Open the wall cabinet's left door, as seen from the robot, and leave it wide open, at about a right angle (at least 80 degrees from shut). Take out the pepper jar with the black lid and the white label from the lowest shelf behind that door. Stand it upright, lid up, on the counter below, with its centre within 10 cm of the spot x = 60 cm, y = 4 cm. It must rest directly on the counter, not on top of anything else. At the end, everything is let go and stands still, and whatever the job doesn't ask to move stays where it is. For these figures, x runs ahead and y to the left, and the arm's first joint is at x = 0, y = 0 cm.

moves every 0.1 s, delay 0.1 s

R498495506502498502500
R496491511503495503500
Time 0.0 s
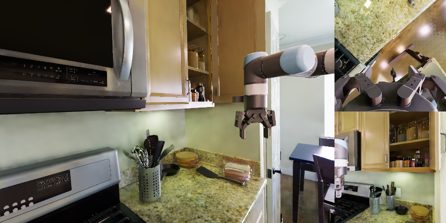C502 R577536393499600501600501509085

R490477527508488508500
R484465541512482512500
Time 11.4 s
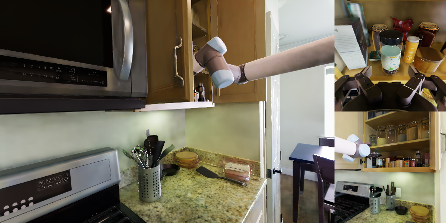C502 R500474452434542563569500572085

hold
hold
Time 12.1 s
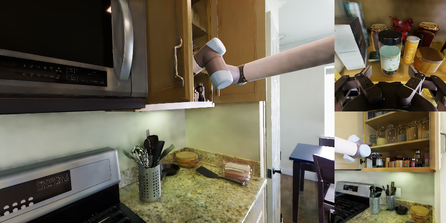C502 R499475453435542563569500572085

R461505536
R457505540
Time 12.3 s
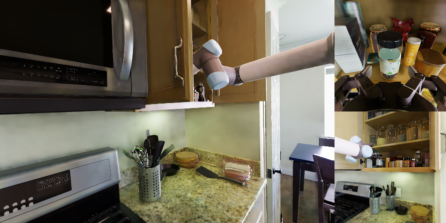C502 R496475457435542563569500572085

R462505535
R468504528
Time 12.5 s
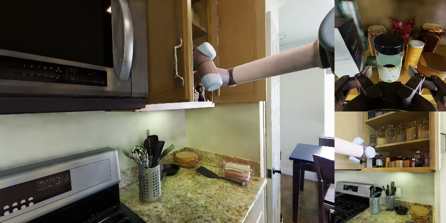C502 R491476462435542563569500572085

R478504518
R486503510
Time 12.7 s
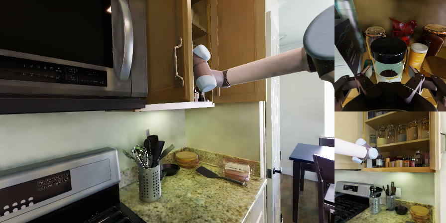C502 R487476466435542563569500572085

R491502504
R495501501
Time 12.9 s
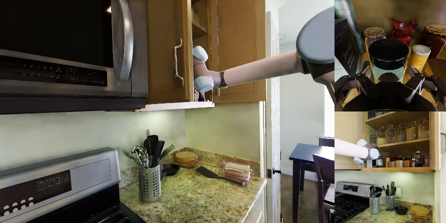C502 R485477468435542563569500572085

R497501499
R498501499
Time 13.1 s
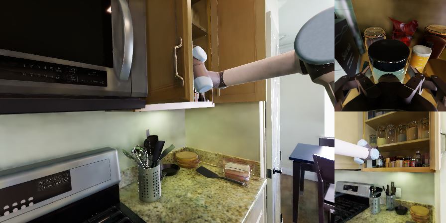C502 R485477468435542563569500572085

hold
hold
